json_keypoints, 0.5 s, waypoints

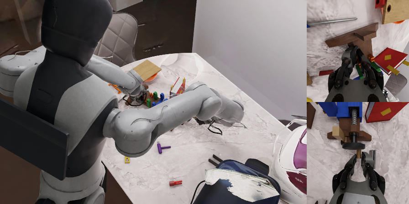R 521 -249 51, 20 68 -70, 98 -14 15, 14. L 513 54 44, 50 10 -86, 83 -36 44, 0. Camera -613 -669 1398, 60 35 -72, 50 -87 0
{"right": {"points": [496.6, -330.8, 135.5, 504.3, -246.5, 48.8, 537.6, -251.2, 53.8]}, "left": {"points": [452.9, 41.8, 147.1, 521.0, 50.6, 48.2, 504.5, 57.7, 39.5]}}

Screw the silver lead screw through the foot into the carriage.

{"right": {"points": [491.2, -327.4, 129.6, 504.7, -244.0, 43.8, 524.3, -246.8, 46.5]}, "left": {"points": [452.8, 41.6, 147.1, 521.0, 50.4, 48.2, 504.5, 57.5, 39.5]}}
